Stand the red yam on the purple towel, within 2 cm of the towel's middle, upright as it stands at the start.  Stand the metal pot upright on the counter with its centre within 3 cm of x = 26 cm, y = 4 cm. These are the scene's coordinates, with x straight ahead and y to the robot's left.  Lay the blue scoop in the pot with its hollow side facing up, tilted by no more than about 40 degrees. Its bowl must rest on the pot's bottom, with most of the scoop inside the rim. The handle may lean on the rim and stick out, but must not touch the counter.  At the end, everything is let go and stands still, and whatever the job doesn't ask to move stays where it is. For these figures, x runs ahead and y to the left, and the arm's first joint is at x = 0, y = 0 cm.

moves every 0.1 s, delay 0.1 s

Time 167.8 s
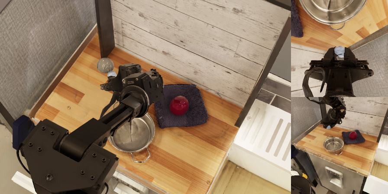C565 R488697349461576551408464483020

R500500501478541527490
R500500501478541527490
R501499501479542526490
R501500501479541526490
R501500501479541526490
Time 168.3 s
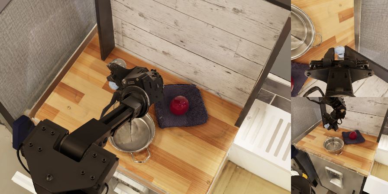C565 R489698349460576551458435563020

R501500501478542527490
R501500501478542527490
R502486501487523516490
R504472501496504506490
R507474496498498508490
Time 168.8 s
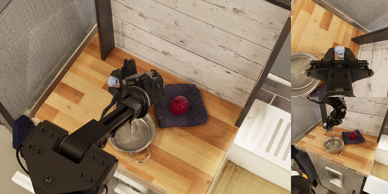C565 R489695347456576547519456588020

R510482492496498513490
R511493488494498516490
R511497488494498516490
R511501489493498516490
R511502490493498516490
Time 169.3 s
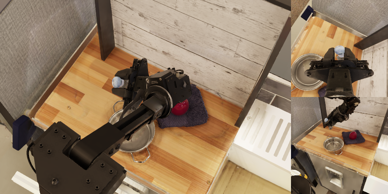C565 R492689340434565538524470592020

R510504490492498516490
R509505490492498516490
R509505490493497516490
R509506490493497516490
R509507490492498516490
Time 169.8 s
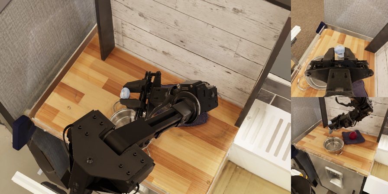C565 R495691334416547526524490597020

R509508490492498516490
R509509489493497516490
R509510488492497516490
R508513488493498515490
R507515490495499512490
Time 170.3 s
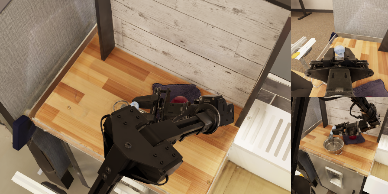C565 R497694328405526517519508598020

R506514491496499510490
R504513495498499505490
R501512499
R500510501
R500510501
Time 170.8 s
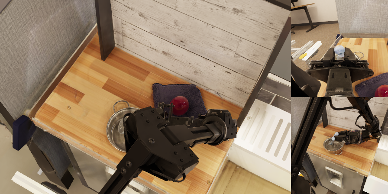C565 R499699325402515514516517597020

R500510501
R500510501
R500510501
R501508502501501498514
R501505502501501498514
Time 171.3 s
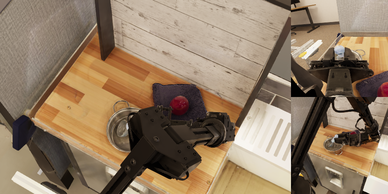C565 R498702324402513513515517597021

R501504502501500498512
R501504503
R501504502
R501504502
R500503502
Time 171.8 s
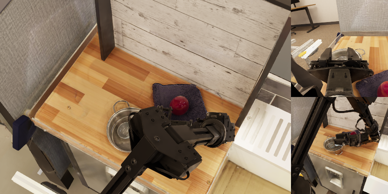C565 R498702324402514513515516597033

hold
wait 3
R501490499
R500480498
R494469503
R488462508
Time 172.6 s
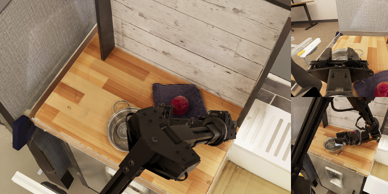C565 R499700325403518514516514598033

R480462510
R473465512
R480478507
R490490501
R496496499
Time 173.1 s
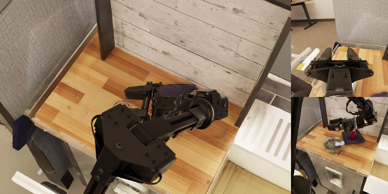C565 R493687329403520514517513598033

R497496498
R497496498
R497496498
R498498499
hold
hold
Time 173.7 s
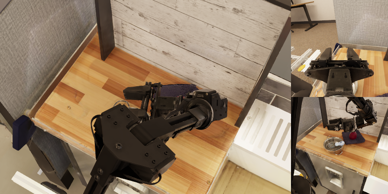C565 R492686329403518514516514598033

hold
hold
hold
hold
hold
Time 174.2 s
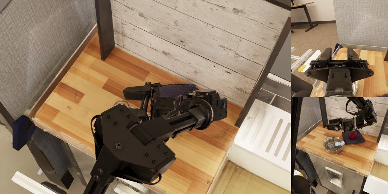C565 R492686329402517513516515598033

hold
hold
hold
hold
hold
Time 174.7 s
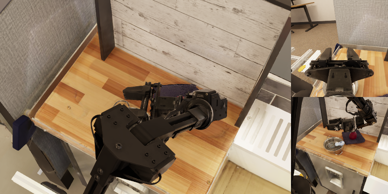C565 R492686329402517513516515598033

hold
hold
hold
hold
hold
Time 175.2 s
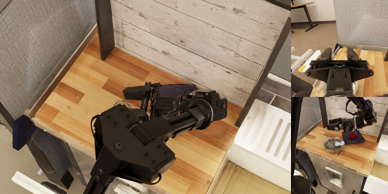C565 R492686329402517513516515598033

done
